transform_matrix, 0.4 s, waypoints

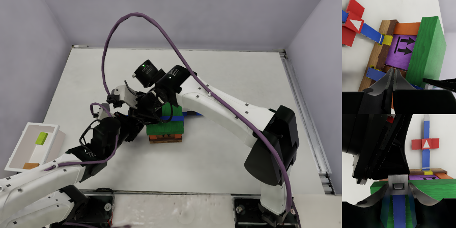R 277 100 143, -3 58 -82, 100 6 0, 28. L 287 120 92, 82 -28 -50, 32 -49 81, 0. Camera 9 3 706, 45 1 -89, 2 -100 -1
right matrix: -0.046 0.998 -0.032 0.277 0.814 0.056 0.578 0.100 0.579 0.000 -0.815 0.143; gripper: 0.028
left matrix: 0.471 0.321 0.822 0.287 0.825 -0.489 -0.282 0.120 0.312 0.811 -0.496 0.092; gripper: 0.000

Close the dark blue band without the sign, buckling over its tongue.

right matrix: -0.060 0.998 -0.033 0.278 0.806 0.067 0.588 0.099 0.588 0.009 -0.808 0.142; gripper: 0.042
left matrix: 0.498 0.315 0.808 0.283 0.814 -0.491 -0.310 0.110 0.299 0.812 -0.501 0.095
